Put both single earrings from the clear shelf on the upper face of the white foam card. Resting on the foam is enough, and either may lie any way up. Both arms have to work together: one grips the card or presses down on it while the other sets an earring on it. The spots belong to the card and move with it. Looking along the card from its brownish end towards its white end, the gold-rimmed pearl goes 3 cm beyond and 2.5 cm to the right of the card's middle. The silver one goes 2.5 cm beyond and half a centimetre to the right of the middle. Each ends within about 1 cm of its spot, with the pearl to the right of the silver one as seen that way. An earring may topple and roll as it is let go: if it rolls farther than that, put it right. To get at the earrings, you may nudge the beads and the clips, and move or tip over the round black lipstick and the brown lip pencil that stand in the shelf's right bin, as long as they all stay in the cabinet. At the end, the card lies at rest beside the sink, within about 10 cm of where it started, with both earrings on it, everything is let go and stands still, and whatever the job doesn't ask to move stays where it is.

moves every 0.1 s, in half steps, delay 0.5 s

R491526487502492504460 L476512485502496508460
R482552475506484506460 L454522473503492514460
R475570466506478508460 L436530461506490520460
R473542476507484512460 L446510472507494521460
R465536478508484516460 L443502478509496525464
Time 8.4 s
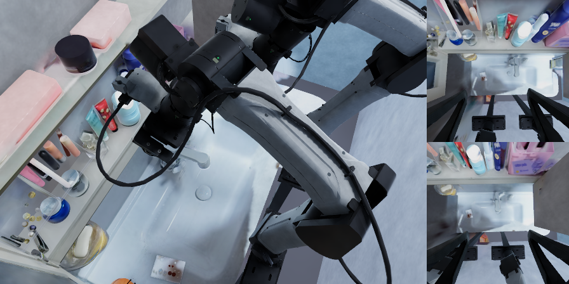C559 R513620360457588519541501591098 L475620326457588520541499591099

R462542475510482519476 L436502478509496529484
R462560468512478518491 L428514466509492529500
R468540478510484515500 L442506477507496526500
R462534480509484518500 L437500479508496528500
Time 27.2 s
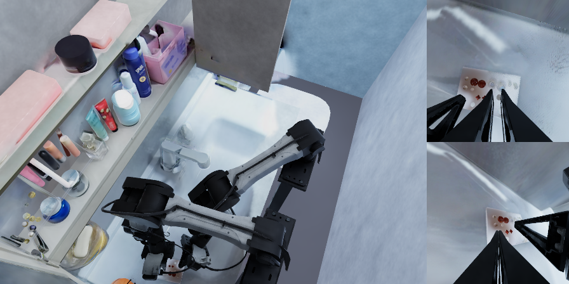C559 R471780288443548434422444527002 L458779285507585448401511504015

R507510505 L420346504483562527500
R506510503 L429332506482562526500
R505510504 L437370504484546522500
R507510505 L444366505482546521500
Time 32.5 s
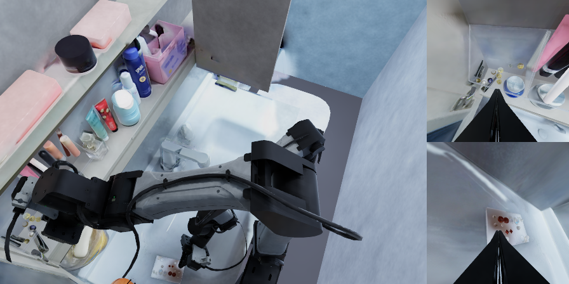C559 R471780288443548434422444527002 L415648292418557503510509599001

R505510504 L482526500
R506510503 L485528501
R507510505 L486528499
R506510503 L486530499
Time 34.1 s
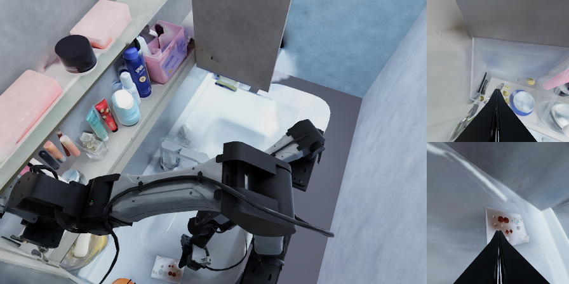C559 R471780288443548434422444527002 L407649291417556502509509599001

R507510505 L498516501
R507510505 L503510501
R505510504 L504510500
R505510504 L504510500
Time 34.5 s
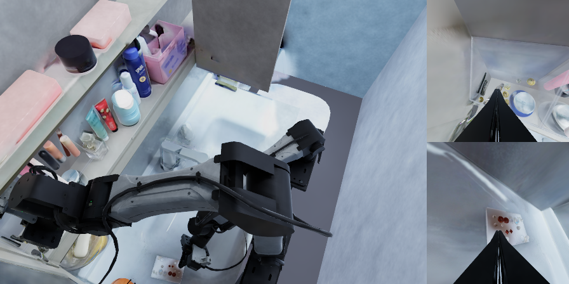C559 R471780288443548434422444527002 L406650291418557502509509599001

R507510505 L505510502
R507510505 L504510500
R506510503 L504508500
R505510504 L504508500
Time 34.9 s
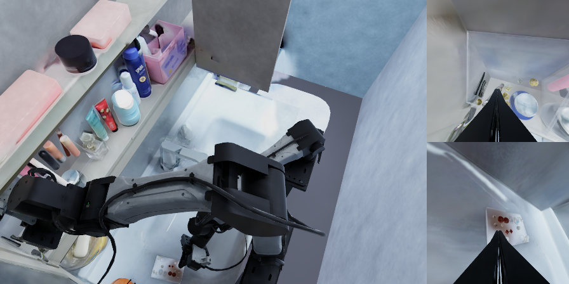C559 R471780288443548434422444527002 L405652291418557503509509599001

R506510503 L504508500
R506510503 L504508500
R506510503 L504508500
R506510503 L503508501
R506510503 L503508501
R506510503 L503508501
R507510505 L503508501
R507510505 L503508501
R507510505 L504508498
R506510503 L502506499
R505508504 L503506501
R506510503 L504500503
R506510503 L501494502499502498500
R505510504 L504494507
R507510505 L504494512
R507510505 L504494512
R507510505 L506498511
R506510503 L507500510
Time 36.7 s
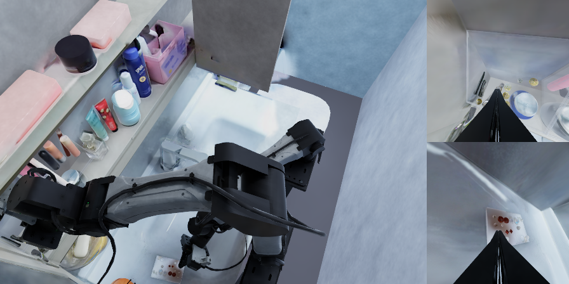C559 R471780288443548434422444527002 L405652291419558503509509599001

R505510504 L509502509
R506510503 L509504509
R507510505 L509506509
R507510505 L509508509
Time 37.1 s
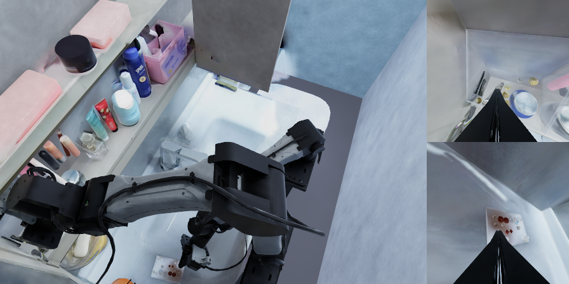C559 R471780288443548434422444527002 L406652291419559502509509599001

R506510503 L509508509
R505510504 L509508509
R505510504 L509508509
R506510503 L509508509
R507510505 L511506508
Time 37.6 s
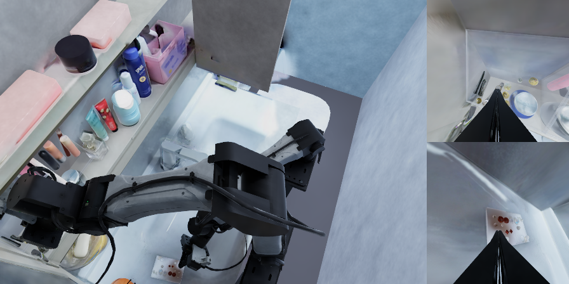C559 R471780288443548434422444527002 L405652291419558502509509599001

R506510503 L511508508
R506510503 L510508506
R506510503 L510508506
R506510503 L509508504
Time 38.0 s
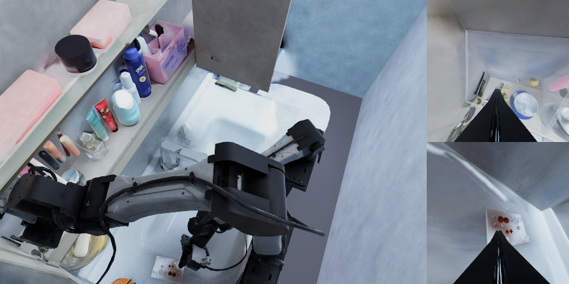C559 R471780288443548434422444527002 L405652291418558502509509599001

R506510503 L506506503
R507510505 L505506502
R507510505 L503504501
R507510505 L502504499
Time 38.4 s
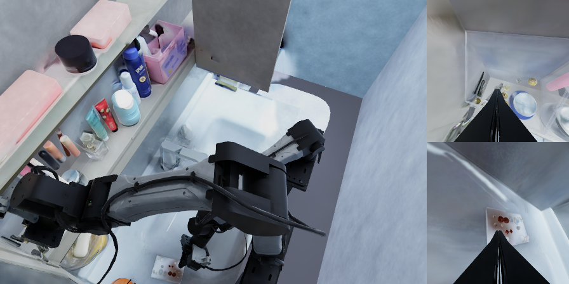C559 R471780288443548434422444527002 L406652291418557502509510599001

R505510504 L503498501
R506510503 L503492501
R506510503 L506492503
R506510503 L507492505
R507510505 L507496505
R507510505 L504498503
R506510503 L502500499
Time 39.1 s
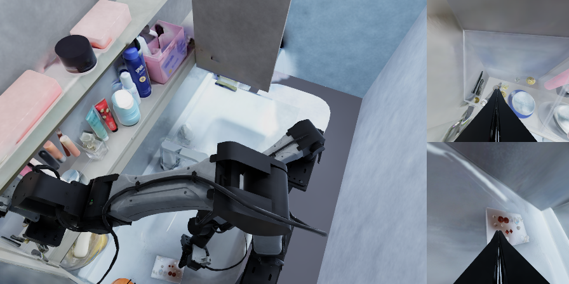C559 R471780288443548434422444527002 L406652292418557502509510599001

R505510504 L499502494
R506510503 L498500492
R506510503 L497500490
R506510503 L495500491
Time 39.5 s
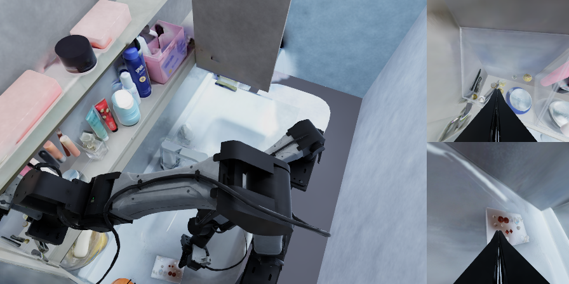C559 R471780288443548434422444527002 L408652293419559503510509599001

R507510505 L498500492
R507510505 L498500492
R507510505 L498500492
R505510504 L498500492
